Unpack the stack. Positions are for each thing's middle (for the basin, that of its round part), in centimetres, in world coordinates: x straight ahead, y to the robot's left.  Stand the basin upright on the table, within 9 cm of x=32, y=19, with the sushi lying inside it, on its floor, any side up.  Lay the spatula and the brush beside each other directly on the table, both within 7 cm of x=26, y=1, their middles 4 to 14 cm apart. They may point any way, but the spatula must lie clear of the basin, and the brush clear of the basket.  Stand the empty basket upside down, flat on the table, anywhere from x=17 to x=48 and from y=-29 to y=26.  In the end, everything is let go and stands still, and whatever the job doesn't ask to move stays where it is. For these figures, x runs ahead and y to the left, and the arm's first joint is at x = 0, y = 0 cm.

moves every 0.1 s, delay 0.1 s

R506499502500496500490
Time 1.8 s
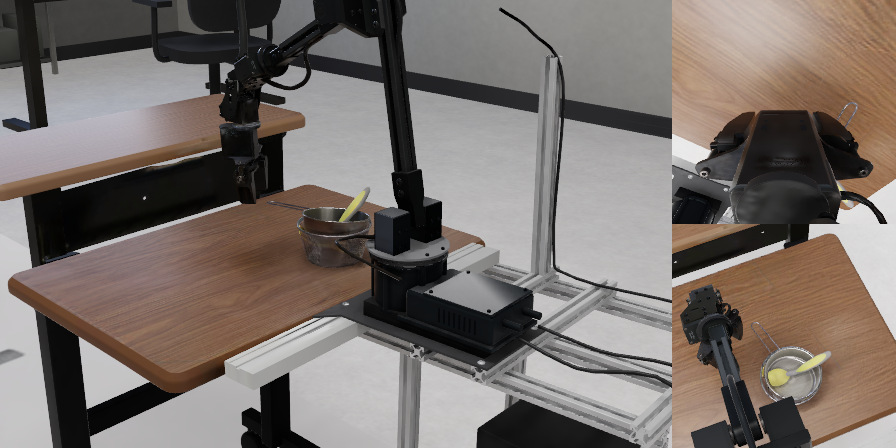C520 R471605560506600500483501402052

R511496507501493502490
R523495510500486502494
R534492515500482502500
R546490519501478503500
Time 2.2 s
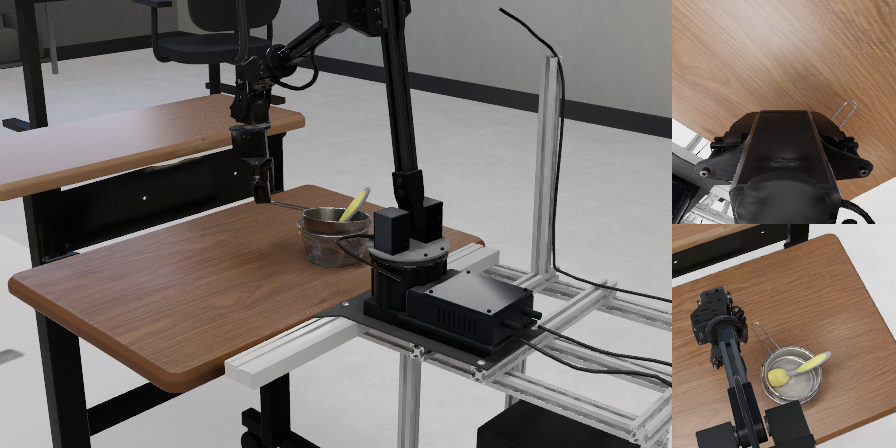C520 R476605561507600499502499400042

R552490521501472503500
R553494520501472503500
R550497519501473503500
R541502515501478503500
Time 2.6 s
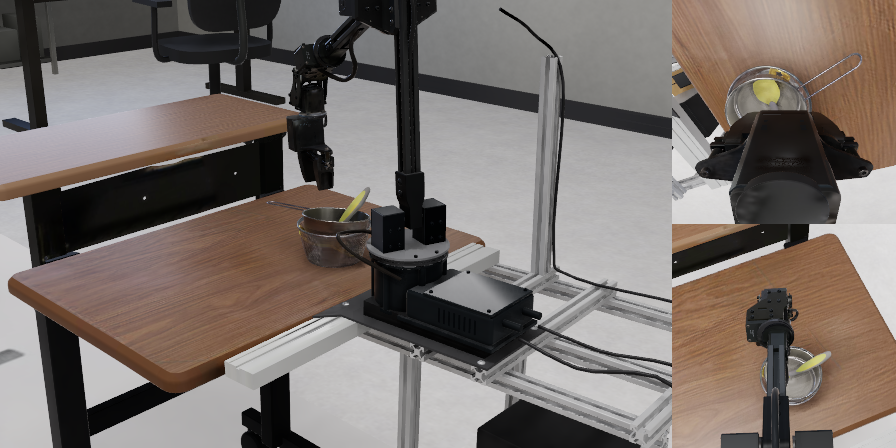C520 R496603568505600498547496412042

R533504514502482504500
R522504510502488503500
R515504507502494502500
R507502505502497502500
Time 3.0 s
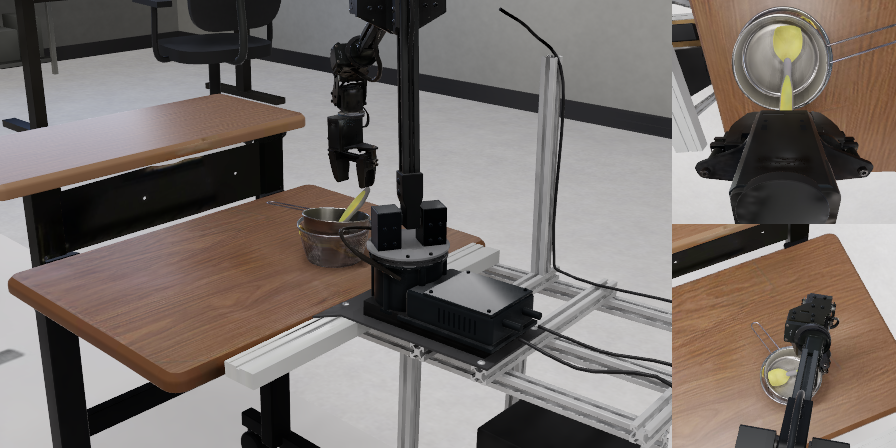C520 R507604571502600499569498428042

R503500504
R501500503
R501500503
R501500503
R501500504
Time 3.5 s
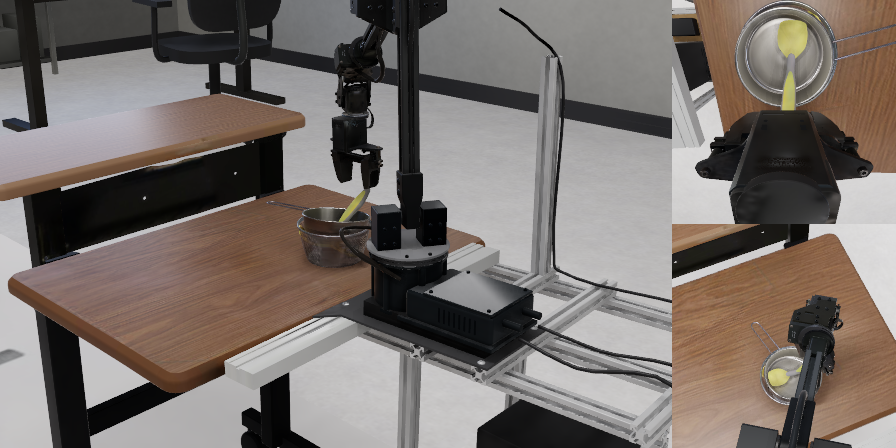C520 R508604572502600499570498429042

R501500503
hold
hold
hold
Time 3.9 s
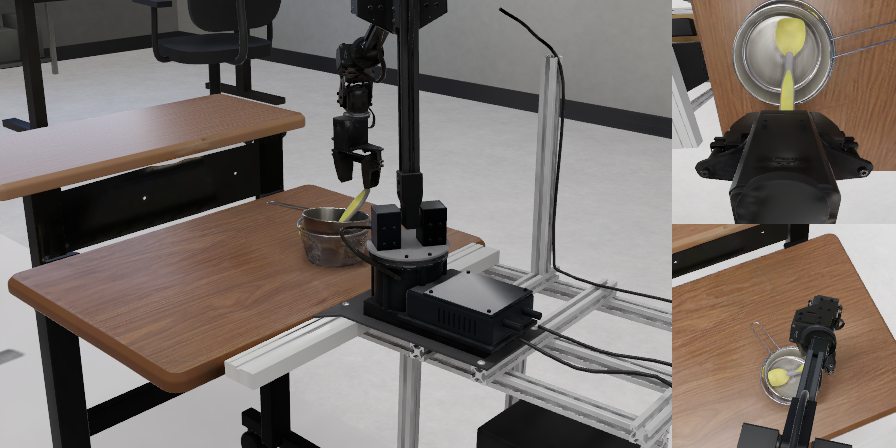C520 R508605572501600500570499429042

R500502501
R501506501
R501511501
R501516500
R501516499
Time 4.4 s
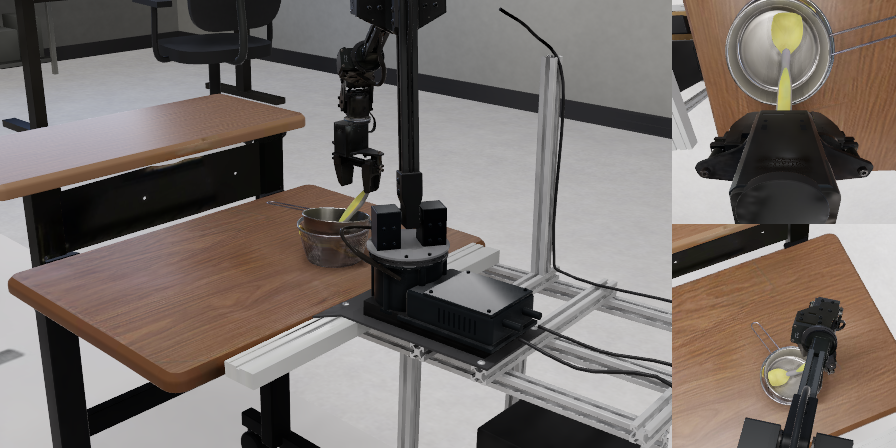C520 R508607573500600502570501429042

R501515499
R501511499
R500507498
R500503499
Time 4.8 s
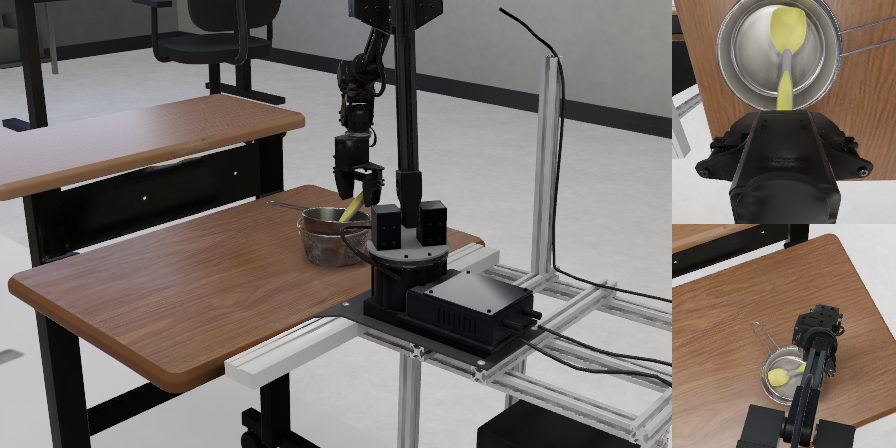C520 R509612573500600501570500429042

hold
hold
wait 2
R500500499500500500494
R500500499500500500494
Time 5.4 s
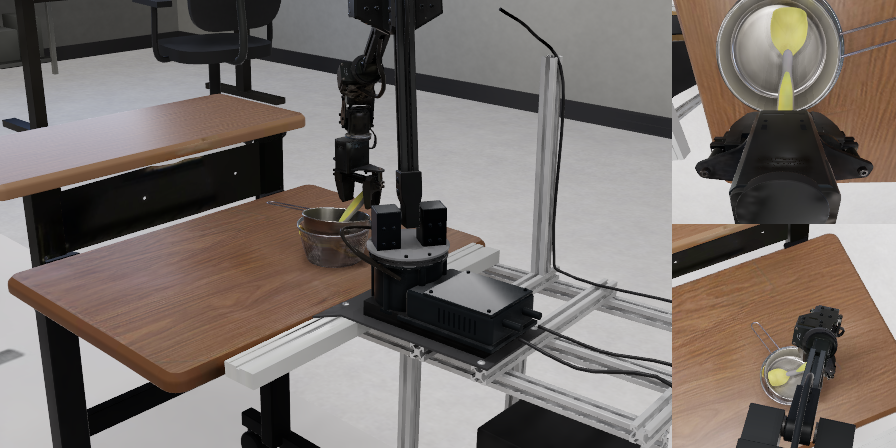C520 R509613573501600501570500429041

R500500500500500500487
R500500500500500500487
R500499500500500500487
R500499500500500500487
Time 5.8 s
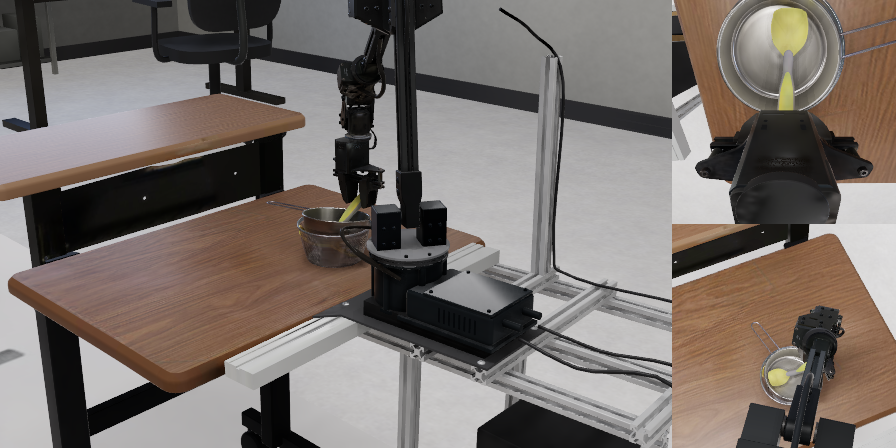C520 R509613573501600501570500429025

R501493501500500500487
R502487502500500500490
R503480503500500500490
R505474504500500500494
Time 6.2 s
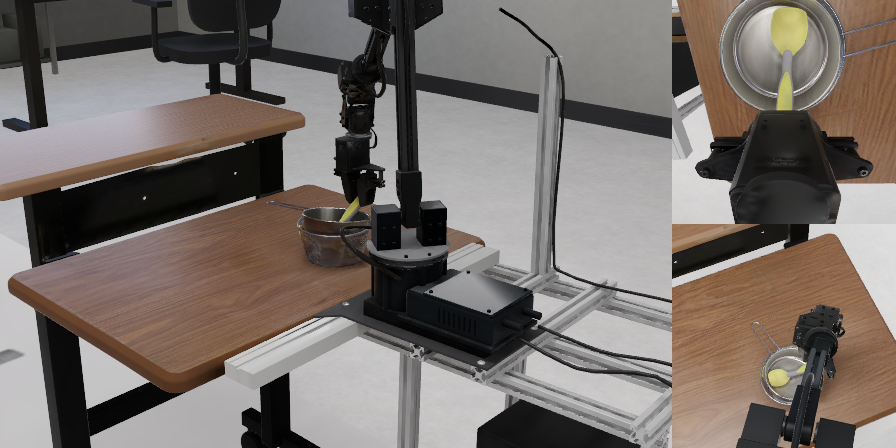C520 R509612573501600499570499429016

R506471506501500500494
R506472505501500500494
R504478504500500500504
R503483502
